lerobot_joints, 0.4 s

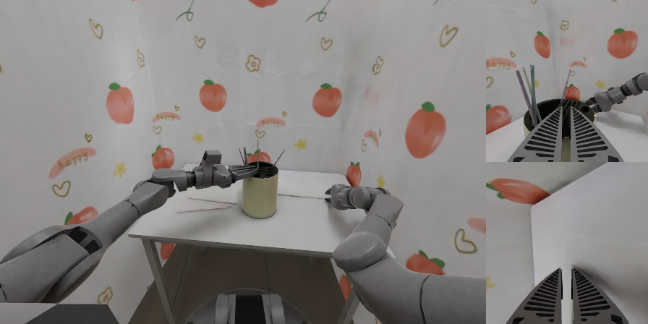R joints -47 17 58 -76 49 -42 -33, 508 -383 25, 81 -3 -59, -59 7 -81, 17. L joints 48 28 35 -62 -36 -2 -51, 437 -24 209, 42 -90 -10, -91 -43 -1, 11. Base. Camera -242 25 594, 89 -1 -46, 0 -100 0
{"right_j1.pos": -46.8, "right_j2.pos": 17.3, "right_j3.pos": 58.3, "right_j4.pos": -75.7, "right_j5.pos": 49.3, "right_j6.pos": -42.2, "right_j7.pos": -32.6, "right_grip.pos": 14, "left_j1.pos": 47.6, "left_j2.pos": 28.2, "left_j3.pos": 35.4, "left_j4.pos": -62.3, "left_j5.pos": -36.5, "left_j6.pos": -2.1, "left_j7.pos": -51.0, "left_grip.pos": 9, "forward.pos": 0.0, "left.pos": 0.0, "turn_left.pos": 0.0}

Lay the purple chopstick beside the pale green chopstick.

{"right_j1.pos": -51.3, "right_j2.pos": 17.5, "right_j3.pos": 52.2, "right_j4.pos": -81.3, "right_j5.pos": 55.3, "right_j6.pos": -42.1, "right_j7.pos": -36.0, "right_grip.pos": 15, "left_j1.pos": 47.6, "left_j2.pos": 28.2, "left_j3.pos": 35.4, "left_j4.pos": -62.3, "left_j5.pos": -36.5, "left_j6.pos": -2.1, "left_j7.pos": -51.0, "left_grip.pos": 9, "forward.pos": -0.2, "left.pos": -0.1, "turn_left.pos": 0.0}
